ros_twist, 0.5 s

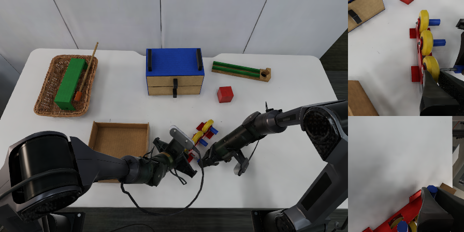R 189 -119 43, -26 59 -76, -57 55 61, 15. L 224 -48 62, 48 -46 -75, -68 -73 1, 18. Camera 0 10 733, 47 -4 -88, -2 -100 3

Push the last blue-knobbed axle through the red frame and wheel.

right_twist: {linear: {x: 0.006, y: 0.011, z: 0.002}, angular: {x: 0.06, y: -0.05, z: -0.03}}
right_gripper: {position: 0.000}
left_twist: {linear: {x: 0.000, y: 0.000, z: 0.000}, angular: {x: 0.00, y: 0.00, z: 0.00}}
left_gripper: {position: 0.000}
